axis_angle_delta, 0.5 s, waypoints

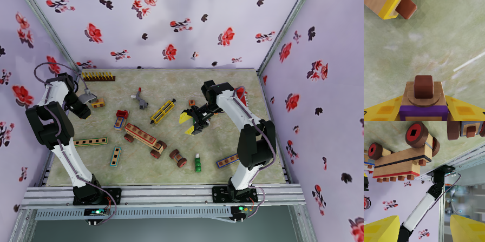R 251 -79 187, -30 76 -57, -91 -42 -8, 48. L 395 435 50, -1 0 -100, -58 -82 0, 31. Camera -121 -44 912, 48 -3 -88, -2 -100 2

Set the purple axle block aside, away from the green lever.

right position: 0.0 0.0 0.0; gripper: 4.8
left position: 0.9 1.8 0.5; rotation: 0.00 0.01 1.00 26.3; gripper: 0.0
